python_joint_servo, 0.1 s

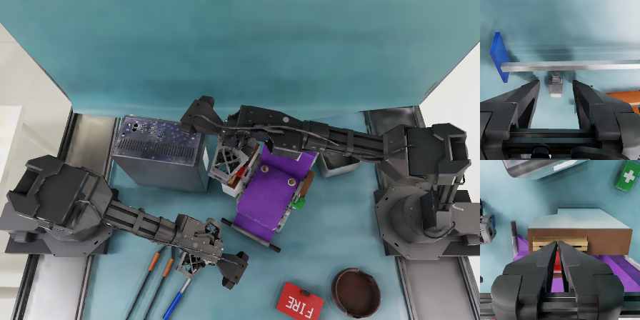R joints -10 26 -31 -3 86 16, 98 40 229, 10 17 -98, 89 -46 1, 0. L joints -15 25 17 5 70 14, -65 147 13, 18 32 -93, -86 50 0, 35. Camera -189 14 860, 42 1 -91, 1 -100 0
right.servo_j([-0.166, 0.445, -0.541, -0.055, 1.495, 0.276])
right.gripper.move(0.000)
left.servo_j([-0.257, 0.437, 0.300, 0.080, 1.214, 0.246])
left.gripper.move(0.035)

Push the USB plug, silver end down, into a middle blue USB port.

right.servo_j([-0.165, 0.426, -0.548, -0.059, 1.496, 0.277])
left.servo_j([-0.257, 0.438, 0.300, 0.080, 1.214, 0.246])
left.gripper.move(0.032)
